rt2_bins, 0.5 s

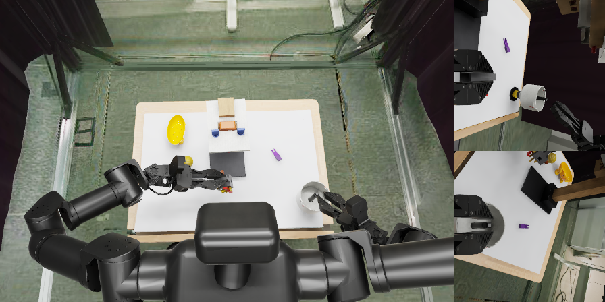R 231 -322 200, 62 35 -70, 48 -88 0, 20. L 315 20 158, 6 -91 -41, -99 -10 8, 12. Camera 3 16 1334, 34 -1 -94, -2 -100 1

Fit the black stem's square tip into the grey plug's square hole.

0 128 128 128 128 128 128 208 125 127 126 160 69 95 255
